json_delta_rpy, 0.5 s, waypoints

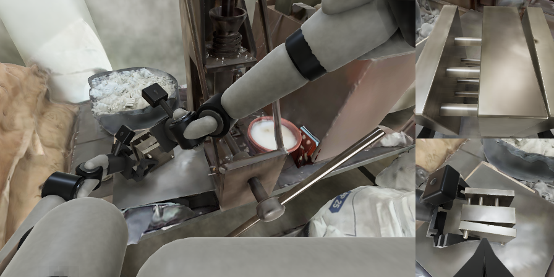R 448 187 262, 49 59 -64, 76 -65 -1, 0. L 482 260 130, 64 -60 -49, -68 -74 1, 90. Base. Camera 63 60 640, 70 0 -72, 0 -100 -1

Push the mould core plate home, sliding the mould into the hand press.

{"right": {"position": {"x": -28.9, "y": -17.9, "z": 27.7}, "rotation": {"roll": 2.1, "pitch": -2.1, "yaw": 3.3}}, "left": {"position": {"x": 2.2, "y": -9.4, "z": 0.9}, "rotation": {"roll": 0.0, "pitch": 0.6, "yaw": -0.6}, "grip": 0.34}}
